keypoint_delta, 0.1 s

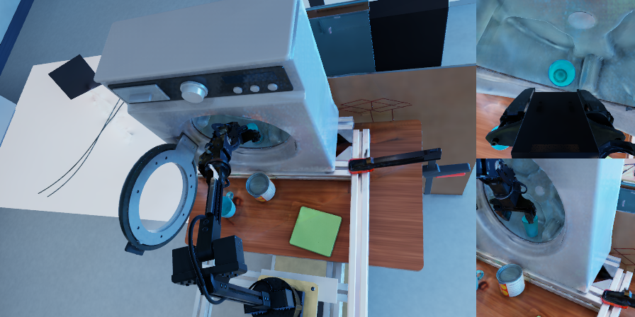R -287 728 402, -4 88 48, 100 -1 9, 51. Camera 918, -35 84 41, 92 38 0

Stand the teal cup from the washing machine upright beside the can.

R507505497497490514498492513
